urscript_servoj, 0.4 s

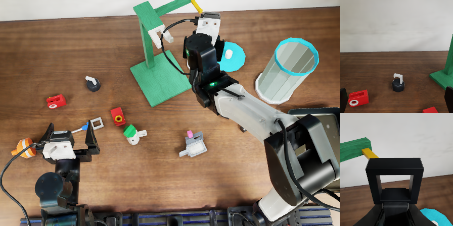R joints 27 101 64 19 36 11, 496 -105 246, 96 -16 -24, -17 -99 1, 18. L joints 5 0 2 -5 3 2, 242 258 203, 100 4 -6, 4 -100 -2, 94. Camera -1 5 890, 36 0 -93, -4 -100 -1
servoj([0.4730, 1.7546, 1.1170, 0.3294, 0.6258, 0.1884]) # right
rq_move(207) # right
servoj([0.0896, 0.0043, 0.0351, -0.0791, 0.0534, 0.0308]) # left
rq_move(0) # left

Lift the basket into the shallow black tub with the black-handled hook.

servoj([0.4469, 1.7959, 1.1782, 0.3158, 0.5980, 0.1777]) # right
rq_move(255) # right
